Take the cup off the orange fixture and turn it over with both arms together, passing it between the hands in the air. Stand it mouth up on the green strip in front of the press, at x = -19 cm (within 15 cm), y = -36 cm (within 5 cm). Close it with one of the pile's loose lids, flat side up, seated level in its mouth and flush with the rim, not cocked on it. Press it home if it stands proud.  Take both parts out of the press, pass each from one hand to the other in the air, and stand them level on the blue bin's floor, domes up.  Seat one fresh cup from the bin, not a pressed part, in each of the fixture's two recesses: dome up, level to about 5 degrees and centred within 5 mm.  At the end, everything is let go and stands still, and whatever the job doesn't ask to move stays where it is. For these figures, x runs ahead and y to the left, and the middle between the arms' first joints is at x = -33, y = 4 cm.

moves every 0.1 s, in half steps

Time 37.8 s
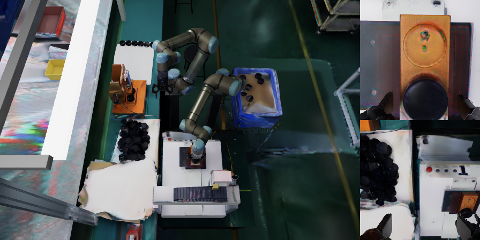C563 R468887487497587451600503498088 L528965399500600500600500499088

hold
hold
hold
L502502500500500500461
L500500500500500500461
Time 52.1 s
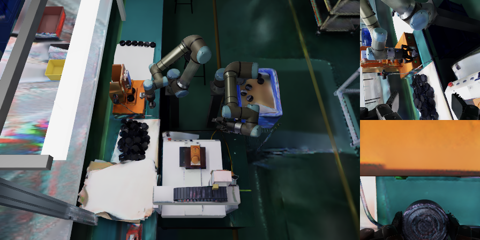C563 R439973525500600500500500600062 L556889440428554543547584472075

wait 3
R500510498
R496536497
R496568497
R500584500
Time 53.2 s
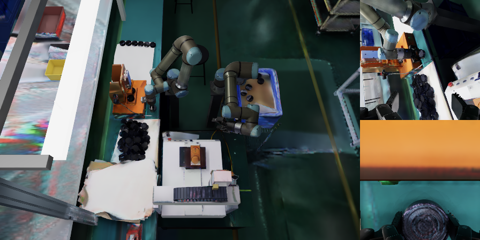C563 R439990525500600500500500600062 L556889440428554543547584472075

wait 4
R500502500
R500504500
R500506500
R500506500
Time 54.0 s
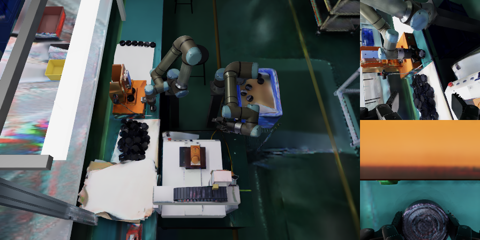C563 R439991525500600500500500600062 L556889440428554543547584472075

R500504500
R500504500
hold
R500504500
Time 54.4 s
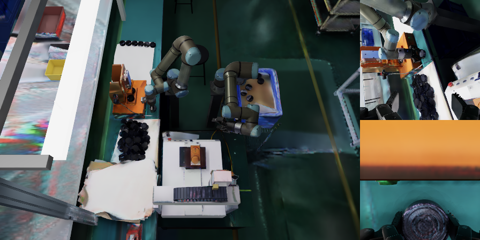C563 R439991525500600500500500600062 L556889440428554543547584472075

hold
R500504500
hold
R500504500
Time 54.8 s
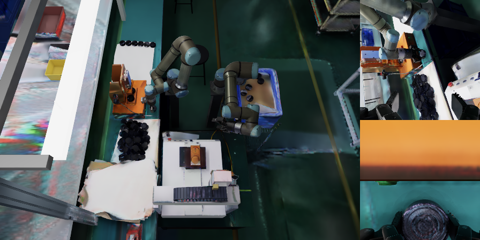C563 R439992525500600500500500600062 L556889440428554543547584472075

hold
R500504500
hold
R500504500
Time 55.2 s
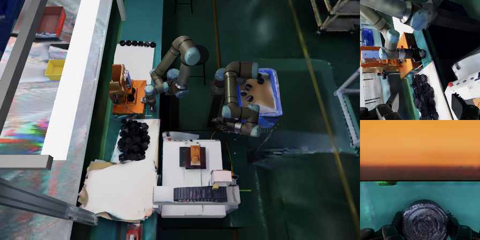C563 R439992525500600500500500600062 L556889440428554543547584472075

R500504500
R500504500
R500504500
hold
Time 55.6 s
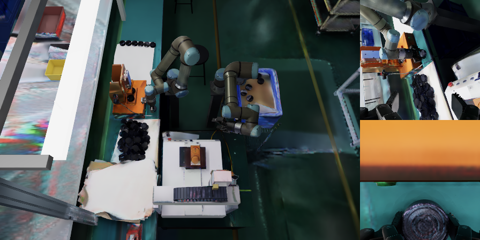C563 R439993525500600500500500600062 L556889440428554543547584472075

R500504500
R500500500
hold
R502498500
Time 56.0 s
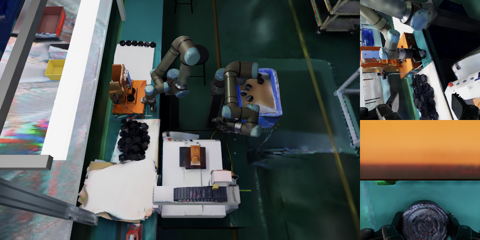C563 R439992525500600500500500600062 L556889440428554543547584472075

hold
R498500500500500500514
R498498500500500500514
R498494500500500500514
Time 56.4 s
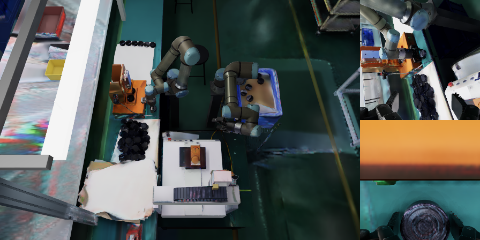C563 R439992525500600500500500600070 L556889440428554543547584472075

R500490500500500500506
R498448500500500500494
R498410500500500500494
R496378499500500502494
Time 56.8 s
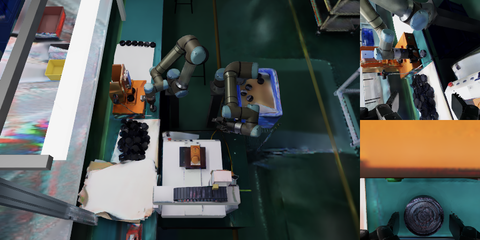C563 R439982525500600500500500600070 L556889440428554543547584472075

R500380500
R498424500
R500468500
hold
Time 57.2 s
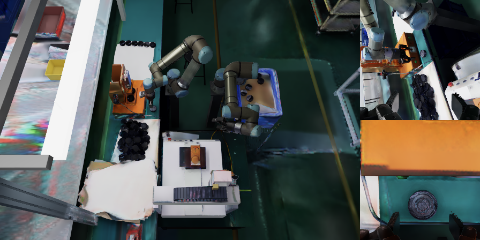C563 R439969525500600500500500600070 L556889440428554543547584472075

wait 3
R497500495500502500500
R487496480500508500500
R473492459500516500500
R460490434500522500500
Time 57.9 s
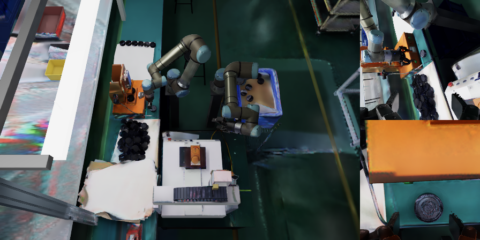C563 R436968520500600500507500600070 L556889440428554543547584472075

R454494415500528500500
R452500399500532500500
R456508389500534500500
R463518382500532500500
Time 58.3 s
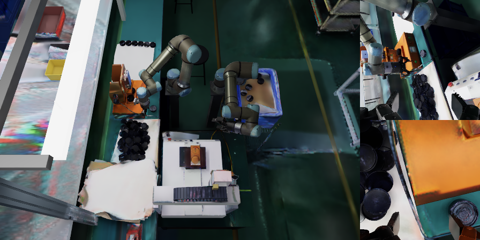C563 R428968505500600500524500597070 L556889440428554543547584472075

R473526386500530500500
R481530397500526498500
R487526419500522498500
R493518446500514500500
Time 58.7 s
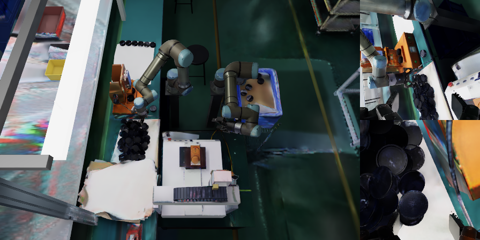C563 R424974485500600500542499591070 L556889440428554543547584472075

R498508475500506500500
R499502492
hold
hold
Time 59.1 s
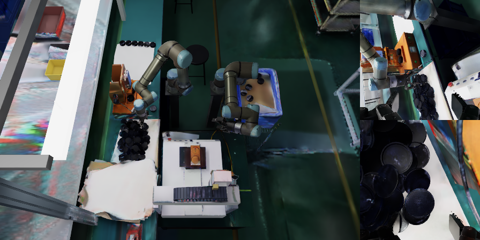C563 R424974483500600500543499590070 L556889440428554543547584472075

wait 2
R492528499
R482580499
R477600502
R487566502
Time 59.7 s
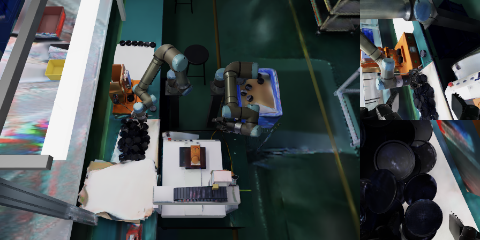C563 R421986482500600500543499590070 L556889440428554543547584472075

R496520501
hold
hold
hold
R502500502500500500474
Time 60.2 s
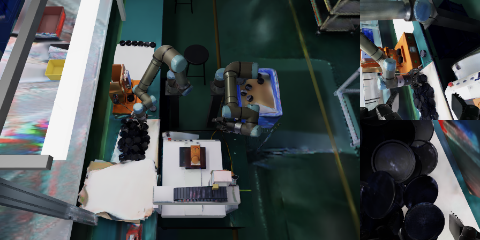C563 R421988483501600500543499590070 L556889440428554543547584472075

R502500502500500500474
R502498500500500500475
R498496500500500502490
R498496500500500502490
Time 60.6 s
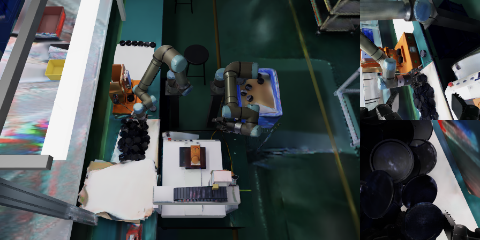C563 R421988483500600500543499590054 L556889440428554543547584472075

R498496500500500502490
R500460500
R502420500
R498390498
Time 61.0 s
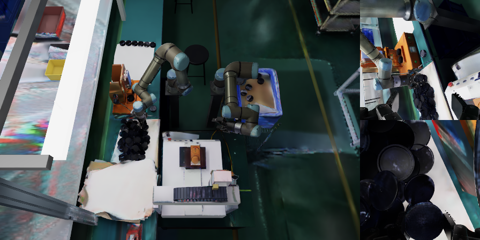C563 R421979483500600501543499590054 L556889440428554543547584472075

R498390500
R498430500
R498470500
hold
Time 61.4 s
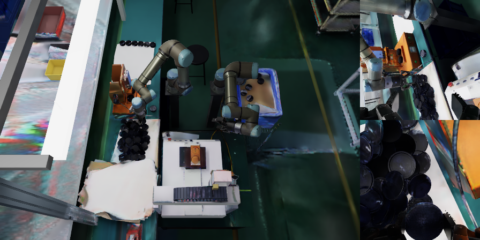C563 R421967483500600500543500590055 L556889440428554543547584472075

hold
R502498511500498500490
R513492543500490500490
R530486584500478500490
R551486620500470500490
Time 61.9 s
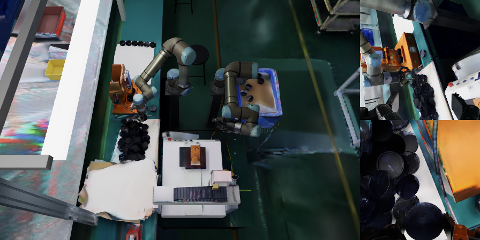C563 R425966493500600500535500594055 L556889440428554543547584472075

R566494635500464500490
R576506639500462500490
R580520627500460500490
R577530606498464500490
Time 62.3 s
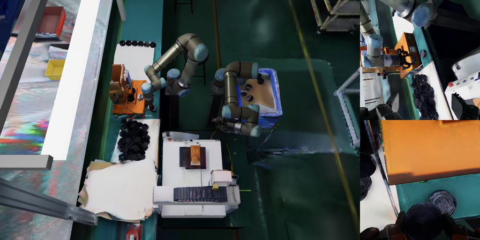C563 R437967514500600501514499599055 L556889440428554543547584472075

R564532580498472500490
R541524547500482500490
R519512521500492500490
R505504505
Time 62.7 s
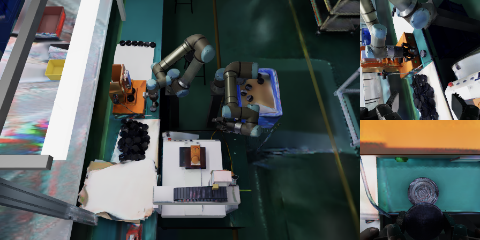C563 R446972525500600500501500600055 L556889440428554543547584472075

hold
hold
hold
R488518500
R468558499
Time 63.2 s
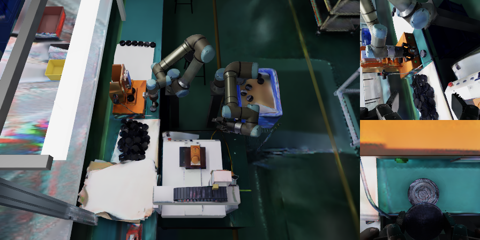C563 R444974525500600500501500600055 L556889440428554543547584472075

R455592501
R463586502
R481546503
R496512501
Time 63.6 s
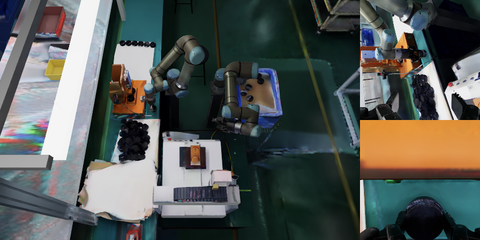C563 R439986525500600500501500600055 L556889440428554543547584472075

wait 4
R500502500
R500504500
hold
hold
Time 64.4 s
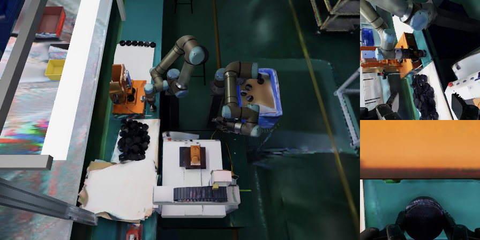C563 R439986525500600500501500600055 L556889440428554543547584472075

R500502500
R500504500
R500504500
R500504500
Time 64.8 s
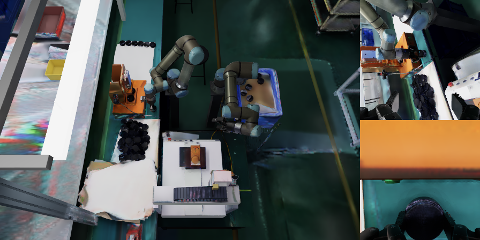C563 R439987525500600500501500600055 L556889440428554543547584472075

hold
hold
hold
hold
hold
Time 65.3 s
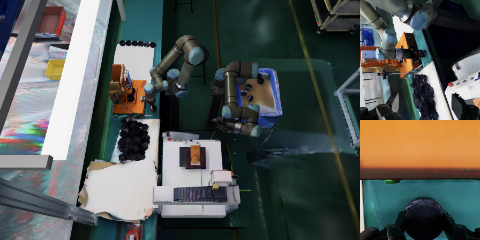C563 R439987525500600500501500600055 L556889440428554543547584472075

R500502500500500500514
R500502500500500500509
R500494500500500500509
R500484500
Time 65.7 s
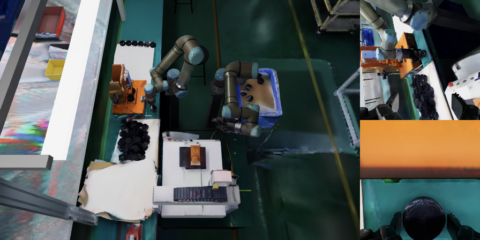C563 R439987525501600500501500600064 L556889440428554543547584472075

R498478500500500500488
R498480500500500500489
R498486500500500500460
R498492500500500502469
